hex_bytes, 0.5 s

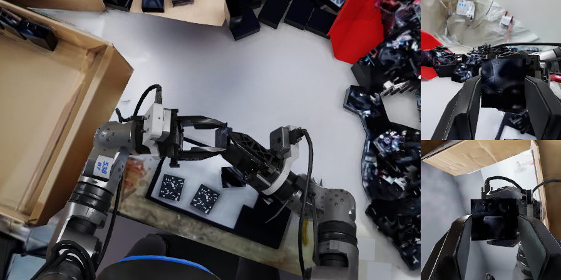R 27 752 136, -78 -29 56, -42 90 -12, 40. L 13 747 141, 99 -14 0, -3 -15 -99, 36. Camera 888, 0 98 18, 100 0 0

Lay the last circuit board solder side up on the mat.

8008008007ED8097F85727FF7F980D8037D6814A83
